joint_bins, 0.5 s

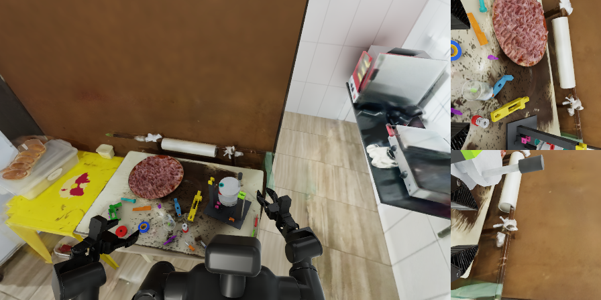R joints 6 -13 -7 -152 -27 63 3, 479 -162 258, 91 34 -24, 34 -94 -5, 43. L joints 38 29 83 -150 34 71 -66, 263 445 281, 75 -29 -59, -37 -93 -1, 105. Camera -121 26 1207, 68 1 -73, 4 -100 2

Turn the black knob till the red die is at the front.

81 116 137 131 86 154 121 101 128 128 128 128 128 128 128 255
